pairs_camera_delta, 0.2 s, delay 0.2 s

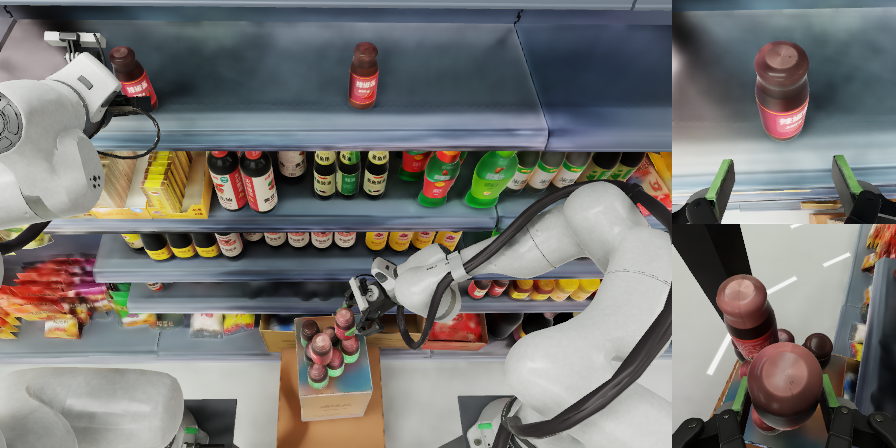R 25 263 1249, -71 57 41, -35 -80 49, 56. L -394 -221 849, -2 -31 95, 100 -1 2, 80. Camera 1025, 2 -52 -85

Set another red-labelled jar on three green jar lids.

R: position x=-11 y=+21 z=-9 rotation rx=-0.8 ry=-3.3 rz=-0.5 grip=-16 | L: position x=+1 y=+4 z=+1 rotation rx=-0.3 ry=+0.0 rz=+0.2
